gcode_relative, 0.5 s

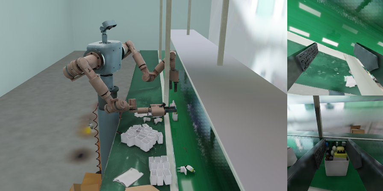R 535 79 85, 90 43 1, 43 -90 1, 44. L 440 422 130, 6 0 -100, 66 -75 4, 82. Camera 942 -1739 873, -32 88 -34, 94 34 0

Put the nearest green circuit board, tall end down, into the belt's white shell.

T1 G91 G1 X1.9 Y-0.8 Z-8.3 A0.8 B0.1 C-0.3 S37.6
